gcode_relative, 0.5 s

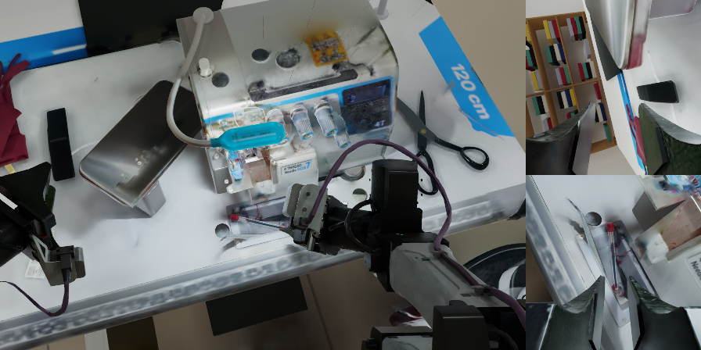R 251 -182 61, 54 74 -39, 84 -47 28, 23. L 383 152 122, 61 -73 -32, -21 24 -95, 45. Camera -28 -64 779, 45 -13 -88, -27 -96 0

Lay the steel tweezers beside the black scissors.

T1 G91 G1 X-3.0 Y26.6 Z-18.8 A-2.2 B0.4 C5.9 S23.4
T2 G91 G1 X0.0 Y0.0 Z0.0 A0.0 B0.0 C0.0 S44.4
